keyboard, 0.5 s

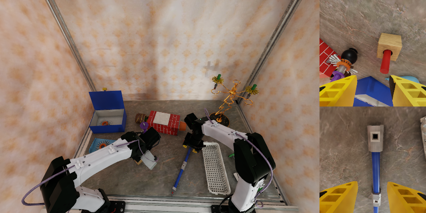R 169 757 380, -12 99 -1, 87 10 -48, 40. L -106 690 331, -9 92 38, -68 22 -70, 44. Camera 823, -1 72 69, 100 1 0

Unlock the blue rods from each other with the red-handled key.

-
